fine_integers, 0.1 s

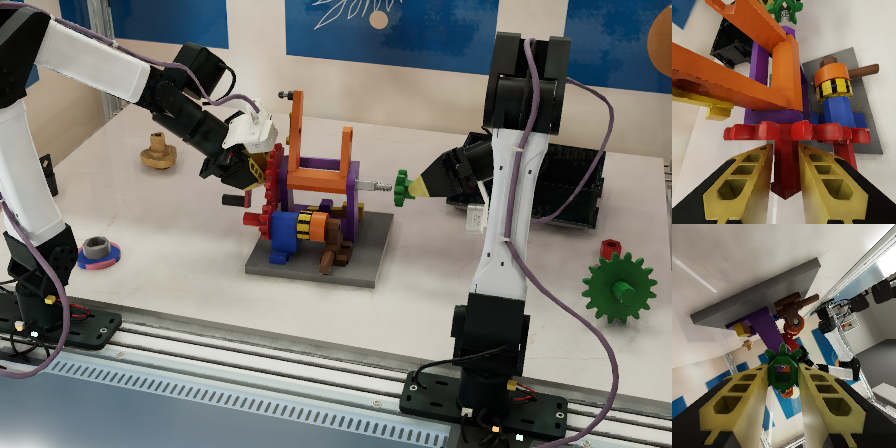R 322 -151 119, -26 87 -42, -90 -7 42, 27. L 300 86 121, 34 -65 -68, -92 -7 -39, 22. Camera -816 -344 756, 82 23 -52, 27 -96 0
32182,-15097,11899,-14989,18102,13799,2734,30043,8579,12104,18295,-19886,11416,2187

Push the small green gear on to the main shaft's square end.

32123,-14851,11896,-15186,18094,13620,0,30043,8586,12108,18301,-19886,11400,0
